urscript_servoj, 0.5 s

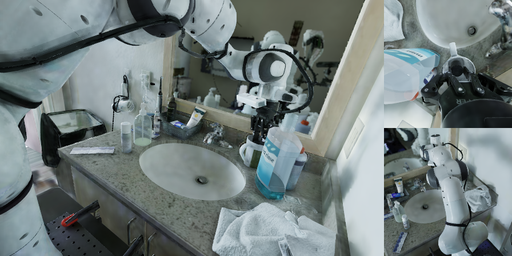R joints -12 40 -14 -75 5 111 19, 665 -278 103, -9 -4 -100, 70 71 -9, 42. Camera -35 -369 403, 80 45 -39, 53 -84 11
servoj([-0.2013, 0.7053, -0.2415, -1.3095, 0.0877, 1.9373, 0.3380])
rq_move(133)

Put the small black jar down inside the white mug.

servoj([-0.2000, 0.6987, -0.2406, -1.3519, 0.0899, 1.9959, 0.3342])
rq_move(248)
